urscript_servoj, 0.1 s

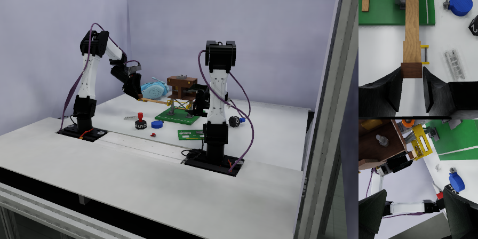R joints 19 81 21 36 -34 92, 276 -78 123, 54 77 -34, -41 -11 -91, 90. L joints 10 114 81 -77 61 110, 332 232 94, -1 -89 -46, -100 -1 4, 30. Camera -878 -591 513, 84 41 -36, 44 -90 0
servoj([0.3281, 1.4090, 0.3739, 0.6258, -0.5854, 1.6121]) # right
rq_move(16) # right
servoj([0.1769, 1.9883, 1.4168, -1.3509, 1.0572, 1.9282]) # left
rq_move(175) # left

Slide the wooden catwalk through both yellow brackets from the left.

rq_move(15) # right
servoj([0.0545, 1.9402, 1.3373, -1.1304, 1.0997, 1.6660]) # left
rq_move(216) # left
